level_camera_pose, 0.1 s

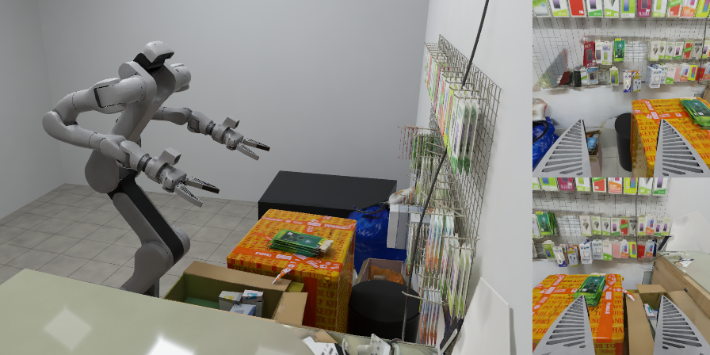R -198 641 1564, 87 35 -33, -35 -1 -94, 119. L -17 637 2056, 88 34 -33, -36 2 -93, 119. Camera 855, 0 34 94, 100 0 0
R451660641587535467465499406119 L496659764588534467464502407119

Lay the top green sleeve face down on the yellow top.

R452661641588535467468492406112
